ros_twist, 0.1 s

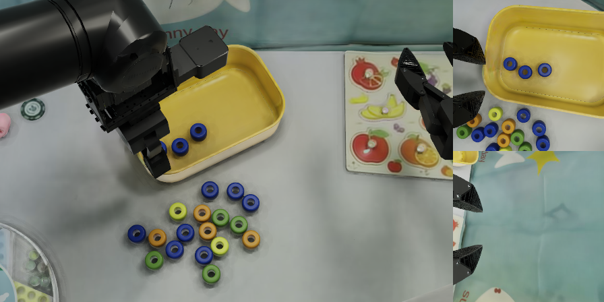R 511 -206 226, 94 7 -34, 8 -100 0, 49. L 449 177 87, 0 1 -100, -86 -51 0, 39. Camera 141 85 859, 37 -3 -93, -8 -100 0

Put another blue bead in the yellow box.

right_twist: {linear: {x: 0.000, y: 0.000, z: 0.000}, angular: {x: 0.00, y: 0.00, z: 0.00}}
right_gripper: {position: 0.050}
left_twist: {linear: {x: 0.008, y: -0.002, z: -0.008}, angular: {x: 0.00, y: 0.00, z: 0.00}}
left_gripper: {position: 0.043}
